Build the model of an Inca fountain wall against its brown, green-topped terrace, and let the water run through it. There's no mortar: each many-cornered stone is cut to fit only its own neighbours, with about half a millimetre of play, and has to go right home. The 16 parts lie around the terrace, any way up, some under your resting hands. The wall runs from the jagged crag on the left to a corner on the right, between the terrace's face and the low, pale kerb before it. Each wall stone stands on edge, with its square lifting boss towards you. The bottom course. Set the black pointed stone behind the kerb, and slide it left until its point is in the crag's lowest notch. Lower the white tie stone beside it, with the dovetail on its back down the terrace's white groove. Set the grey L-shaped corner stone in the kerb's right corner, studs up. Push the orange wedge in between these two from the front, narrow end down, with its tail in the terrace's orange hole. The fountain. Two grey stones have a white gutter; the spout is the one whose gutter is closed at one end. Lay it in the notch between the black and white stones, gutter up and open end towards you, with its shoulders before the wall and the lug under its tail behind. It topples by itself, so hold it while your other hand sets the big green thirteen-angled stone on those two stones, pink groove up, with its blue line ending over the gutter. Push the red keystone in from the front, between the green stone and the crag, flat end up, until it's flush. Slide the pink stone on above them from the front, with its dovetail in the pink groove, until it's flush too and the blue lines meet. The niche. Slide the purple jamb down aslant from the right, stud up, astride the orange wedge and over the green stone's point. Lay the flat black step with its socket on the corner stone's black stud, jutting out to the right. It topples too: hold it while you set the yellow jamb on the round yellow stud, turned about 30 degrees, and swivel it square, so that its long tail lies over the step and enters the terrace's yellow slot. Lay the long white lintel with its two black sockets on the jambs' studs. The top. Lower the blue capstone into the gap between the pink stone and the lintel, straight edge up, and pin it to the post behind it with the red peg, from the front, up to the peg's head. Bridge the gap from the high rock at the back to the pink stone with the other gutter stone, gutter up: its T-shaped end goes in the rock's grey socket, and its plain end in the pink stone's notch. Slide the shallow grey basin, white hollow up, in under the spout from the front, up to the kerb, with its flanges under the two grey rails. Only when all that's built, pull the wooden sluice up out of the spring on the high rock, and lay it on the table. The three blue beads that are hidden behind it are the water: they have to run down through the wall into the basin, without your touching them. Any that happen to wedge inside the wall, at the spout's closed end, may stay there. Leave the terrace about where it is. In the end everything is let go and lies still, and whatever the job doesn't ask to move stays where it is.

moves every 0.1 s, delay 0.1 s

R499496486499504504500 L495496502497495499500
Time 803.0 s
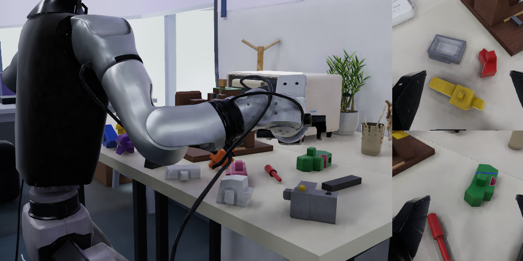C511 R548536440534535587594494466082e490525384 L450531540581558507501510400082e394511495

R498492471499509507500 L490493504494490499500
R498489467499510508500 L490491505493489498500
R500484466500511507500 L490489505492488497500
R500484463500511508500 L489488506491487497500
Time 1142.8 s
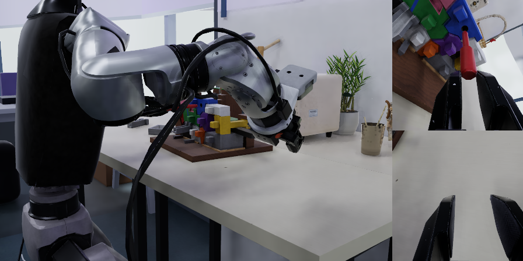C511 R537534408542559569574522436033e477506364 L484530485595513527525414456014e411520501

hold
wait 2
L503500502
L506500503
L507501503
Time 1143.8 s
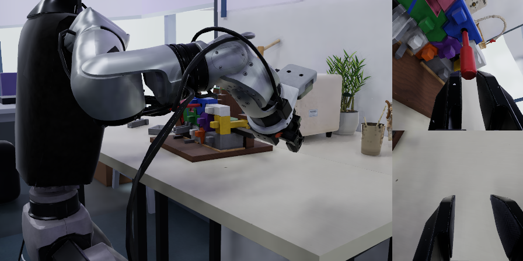C511 R537534408542559569574522436033e477506364 L486530486595513527524414455014e413520501

hold
L502501501
L503500501
L504500502500500500490
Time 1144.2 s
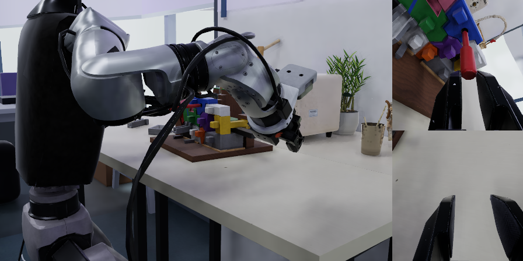C511 R537534408542559569574522436033e477506364 L486530486595513527524414456014e413520501

L503500502
L503501502
L503501502
L503500503
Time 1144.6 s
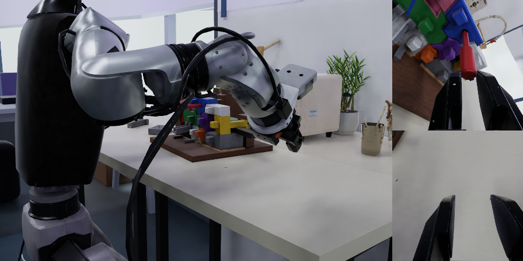C511 R537534408542559569574522436033e477506364 L488530487595513527524414456014e414520502

L503500502
L503500502500499499490
L503500502
L503499503
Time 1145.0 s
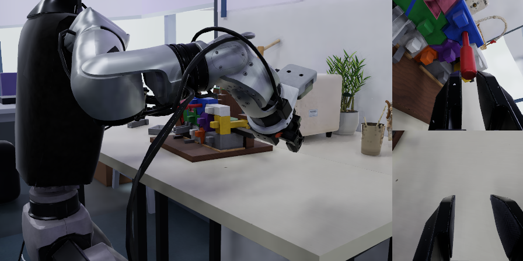C511 R537534408542559569574522436033e477506364 L488530487595513528524414456014e415520502

L503499503
L505499503
L506499504
L507499505
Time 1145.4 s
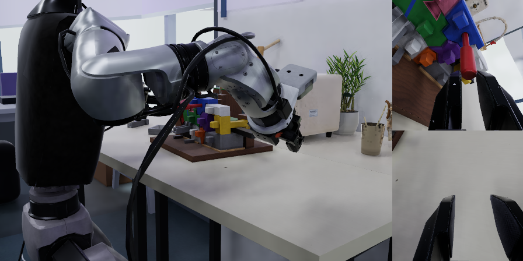C511 R537534408542559569574522436033e477506364 L489530488595513528524413456014e415520502

L500500500
L500500500500500500490
hold
hold
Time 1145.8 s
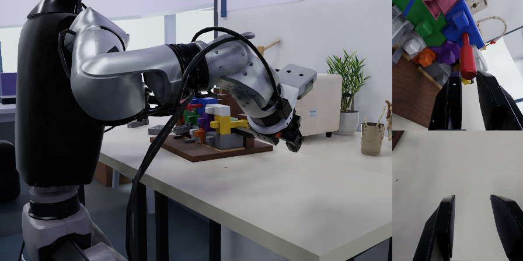C511 R537534408542559569574522436033e477506364 L490530488595512527524413456014e416520502

hold
L499499502
L499498502501499501490
L500498503
L501498502
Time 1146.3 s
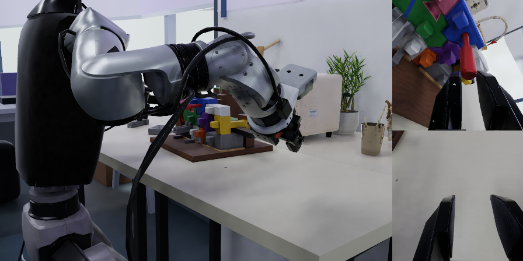C511 R537534408542559569574522436033e477506364 L490530488595513527525414456014e416519503

L501498502
L501498503
L503498503
L504498504
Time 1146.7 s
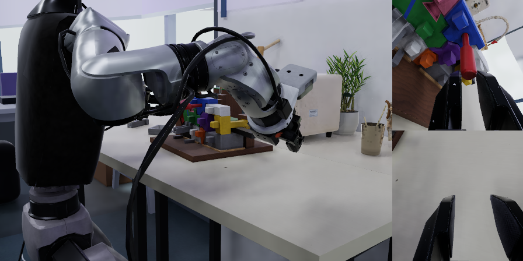C511 R537534408542559569574522436033e477506364 L490530488595514528525414455014e416519503

L505498505
L505498505
L505498505
L505498504501499498490
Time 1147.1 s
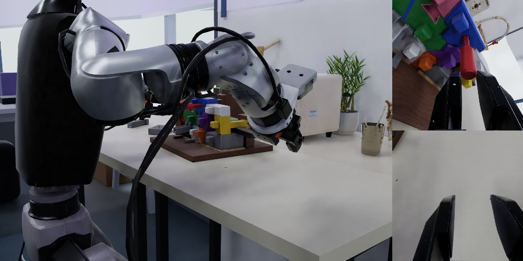C511 R537534408542559569574522436033e477506364 L492530489595514528526414456014e417519503

L505498504
L505498505
L506498505
L506498506
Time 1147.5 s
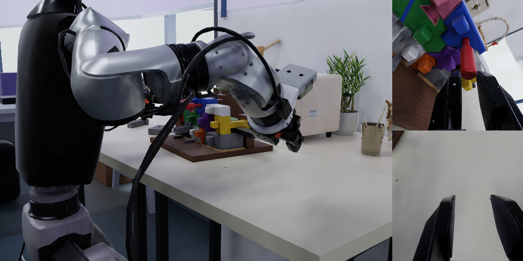C511 R537534408542559569574522436033e477506364 L493530489595513528525414456014e418519503

L507497506
L500500500500500500490
L500500500
hold
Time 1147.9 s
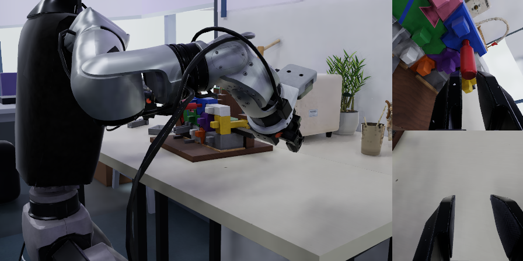C511 R537534408542559569574522436033e477506364 L493530490595513528525414456014e419519504

hold
L500499500
L500499501500501500490
L500498501
L501499501
L502499502
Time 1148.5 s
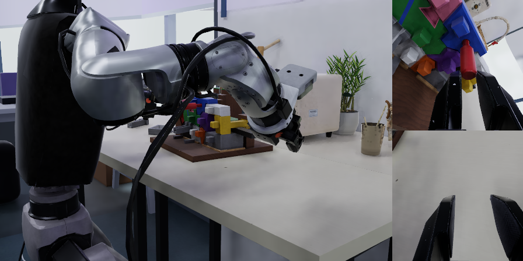C511 R537534408542559569574522436033e477506364 L493530490595514527525414455014e418518504

L502498502
L503498503
L504498503
L506498504
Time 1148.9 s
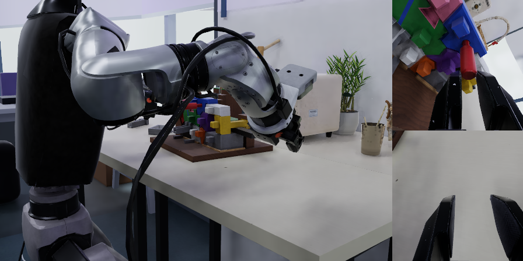C511 R537534408542559569574522436033e477506364 L494530490595514527525414456014e419518504

L506499505
L506499505
L507498505
L507498505
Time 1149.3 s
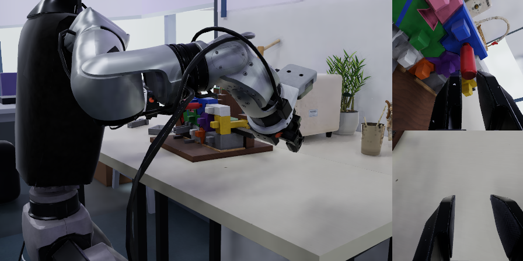C511 R537534408542559569574522436033e477506364 L495530491596514526525414456014e419517505

L500500500500500500490
L500500500
hold
hold
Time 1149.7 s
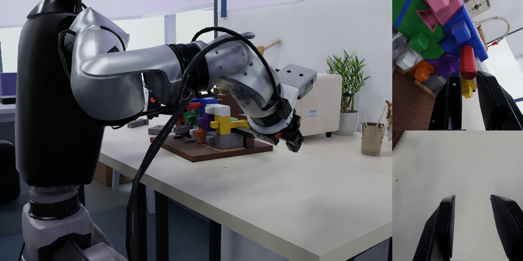C511 R537534408542559569574522436033e477506364 L496530491596514526525414456014e420517505

L500499500
L501499500
L501498500
L502498501
L502498502
L503498502501500499490
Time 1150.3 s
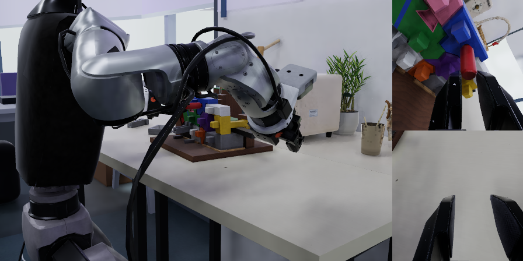C511 R537534408542559569574522436033e477506364 L496530491595514526525414456014e420517505

L504498503
L505498503
L505498503
L500500500500500500490
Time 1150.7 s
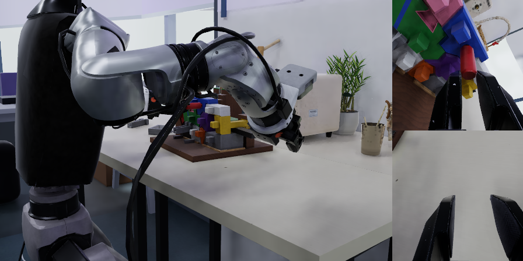C511 R537534408542559569574522436033e477506364 L496530491595514526525414456014e420517505

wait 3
L501500500
L501499500501499500490
L501499501
L502499502
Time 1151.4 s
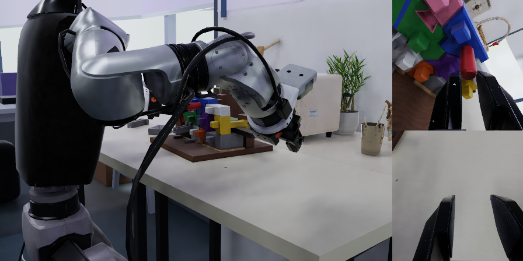C511 R537534408542559569574522436033e477506364 L496530491595514527525414456014e420517505

L502498502
L503498503501500499490
L504498504
L500500500500500500490
hold
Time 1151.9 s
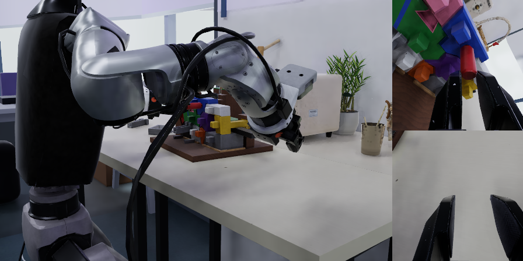C511 R537534408542559569574522436033e477506364 L496530491595514526525414456014e420517505

hold
hold
L500498501
L501497501
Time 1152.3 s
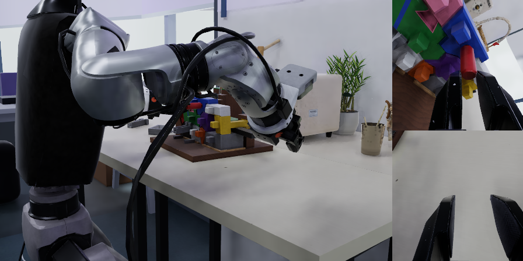C511 R537534408542559569574522436033e477506364 L496530491595515527525414456014e420517505

L501497501501500499490
L502497502
L502496503
L503496503
L504496504
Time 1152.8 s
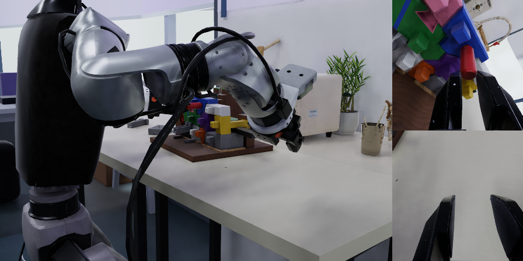C511 R537534408542559569574522436033e477506364 L496530491595515527526414456014e420517505

L506496505
L500500500500500500490
hold
hold
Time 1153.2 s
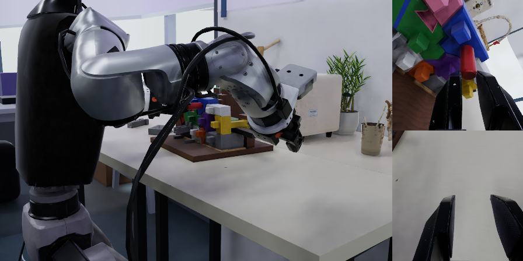C511 R537534408542559569574522436033e477506364 L497530491595515526526414456014e421517505

hold
L500499501
L499498501500499498490
L500498502
L500498502
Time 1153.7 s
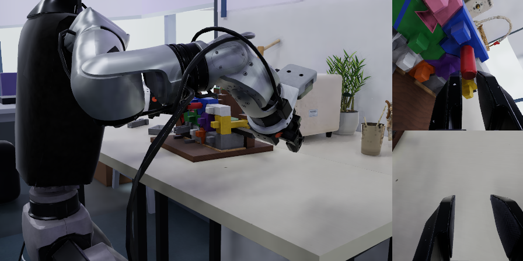C511 R537534408542559569574522436033e477506364 L497530491595515526526414456014e421517505

L500498502
L501498503
L501497503501499498490
L502497504
L500500500500500500490
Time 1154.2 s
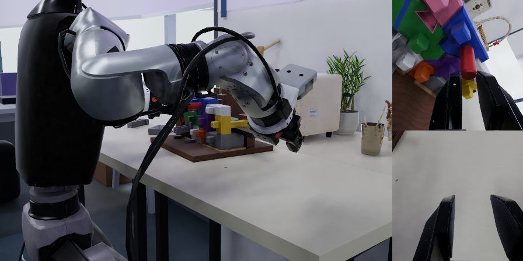C511 R537534408542559569574522436033e477506364 L497530491595515526525414456014e421517505

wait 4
L500498500501500499490
hold
L501498501
L501498501
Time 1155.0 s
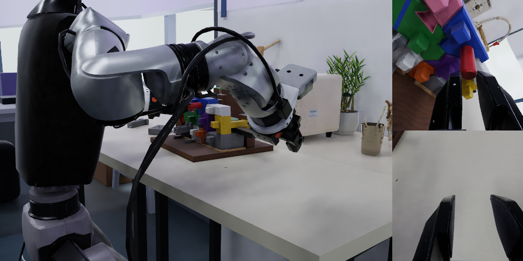C511 R537534408542559569574522436033e477506364 L497530492595515527526414456014e421517505

L502498502500499498490
L502498502
L502497502
L503497503
L505497504
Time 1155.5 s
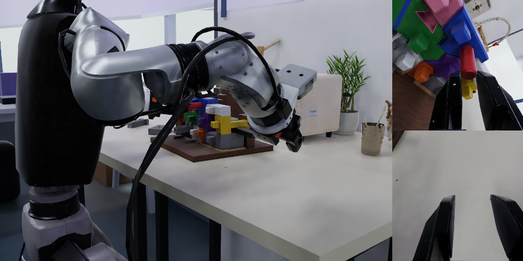C511 R537534408542559569574522436033e477506364 L497530492595514527525414456014e421517505

L505497504
L500500500500500500490
L500500500
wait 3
L500499500
L500498499
L500498500
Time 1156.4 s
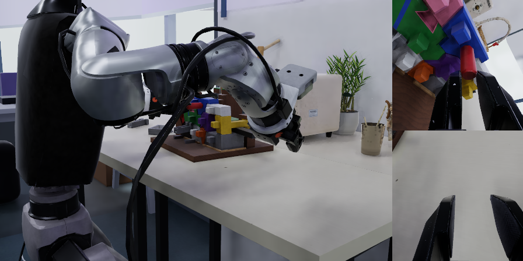C511 R537534408542559569574522436033e477506364 L497530492595514527525414456014e421517505

L501497500
L501497501501500499490
L501497501
L502497502
